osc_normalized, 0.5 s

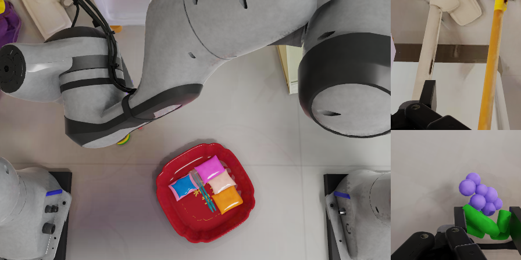R 253 191 57, 23 -23 -95, -91 -39 -12, 41. L 350 446 416, 51 0 -86, -2 100 -2, 89. Camera -13 -4 860, 21 1 -98, 1 -100 -1

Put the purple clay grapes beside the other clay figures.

[-0.003, -0.004, -0.171, 0.000, 0.000, 0.000, 0.97, 0.000, 0.000, 0.000, 0.000, 0.000, 0.000, -1.00]
